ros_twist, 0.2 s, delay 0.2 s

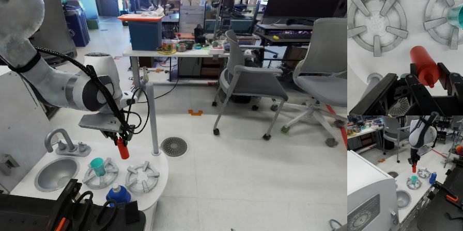R 632 -81 132, -2 -2 -100, 4 100 -2, 35. Camera 194 -351 622, 79 11 -60, 14 -99 1

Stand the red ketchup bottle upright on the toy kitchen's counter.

twist: {linear: {x: 0.002, y: -0.001, z: -0.063}, angular: {x: 0.00, y: 0.00, z: 0.00}}
gripper: {position: 0.000}
